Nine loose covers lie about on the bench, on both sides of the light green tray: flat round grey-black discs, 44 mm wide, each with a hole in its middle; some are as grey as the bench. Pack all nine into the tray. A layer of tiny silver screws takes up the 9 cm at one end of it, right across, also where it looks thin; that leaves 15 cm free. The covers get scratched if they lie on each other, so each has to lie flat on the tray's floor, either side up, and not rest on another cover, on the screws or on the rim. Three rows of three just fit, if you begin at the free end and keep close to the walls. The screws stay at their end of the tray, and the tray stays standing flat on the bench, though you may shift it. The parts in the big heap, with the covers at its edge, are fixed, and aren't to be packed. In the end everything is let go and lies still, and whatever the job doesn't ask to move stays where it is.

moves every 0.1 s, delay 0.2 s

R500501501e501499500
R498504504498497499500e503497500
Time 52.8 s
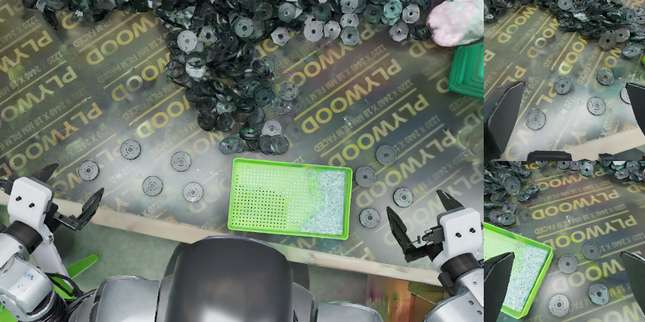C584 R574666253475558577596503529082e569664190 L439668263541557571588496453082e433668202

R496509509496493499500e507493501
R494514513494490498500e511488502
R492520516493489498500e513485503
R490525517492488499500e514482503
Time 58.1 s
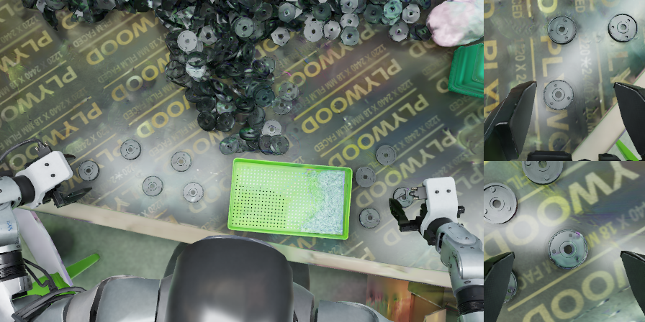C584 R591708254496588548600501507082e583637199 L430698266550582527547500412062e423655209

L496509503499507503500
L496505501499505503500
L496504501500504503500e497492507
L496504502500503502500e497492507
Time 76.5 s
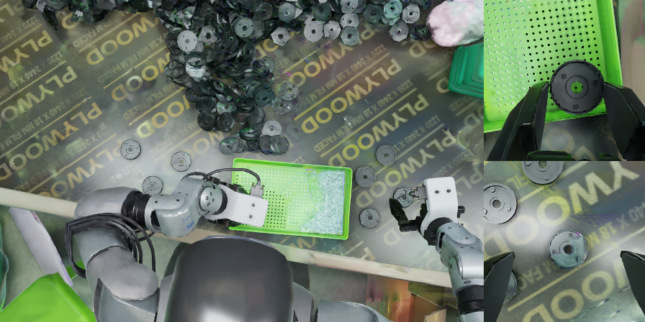C584 R591707254496588548600501507082e583637199 L508706248546588486474498403042e447670248

L505498499
L506497500
L506498500
L505498500
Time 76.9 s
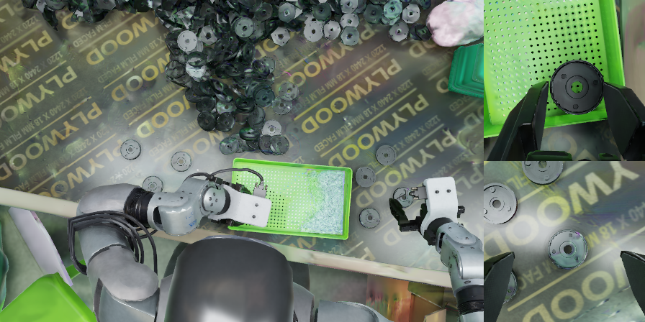C584 R591707254496588548600501507082e583637199 L509706248546588487475499403042e448670249

L504497501
L503497501
L503497501
L503497501
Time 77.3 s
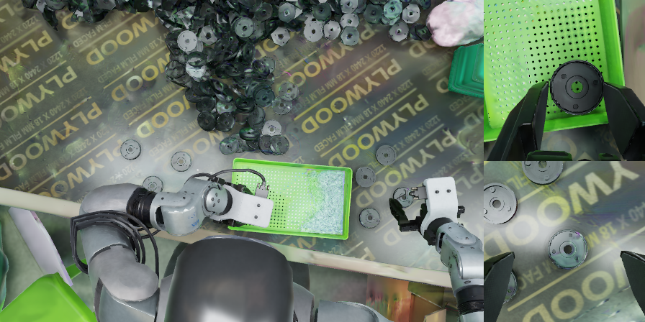C584 R591707254496588548600501507082e583637199 L510707248546588486475498403042e449670249

L504496501
L503497501
L502498501
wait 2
R500505500500500500477
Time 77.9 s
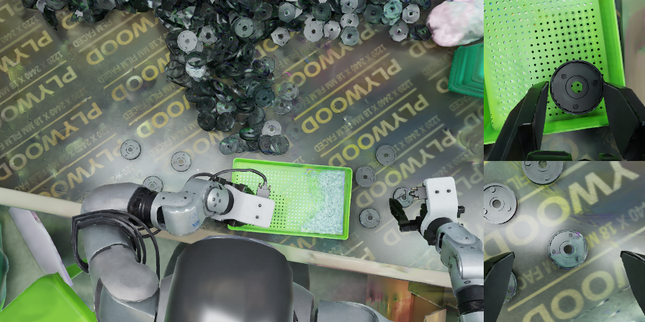C584 R591707254496588548600501507082e583637199 L510706248547587487474499403042e450670249

R500511500500500500477
R501516499500500500487 L500505500
R501519497 L500511499
R502519497 L499517499
